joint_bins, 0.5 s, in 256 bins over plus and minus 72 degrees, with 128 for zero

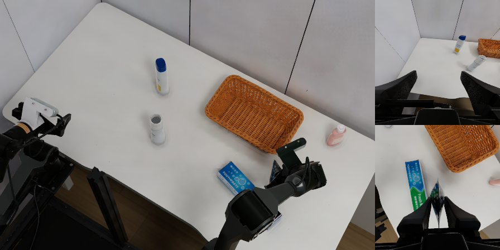R joints -23 96 -61 28 59 -98, 322 -341 142, 19 37 -91, 87 -50 -2, 28. L joints 4 -1 -29 0 66 -1, 100 321 260, 85 8 -52, 11 -99 3, 100. Camera -358 -430 1673, 39 24 -89, 53 -85 0

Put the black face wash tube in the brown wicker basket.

128 128 127 128 129 129 0 128 128 128 128 128 128 255
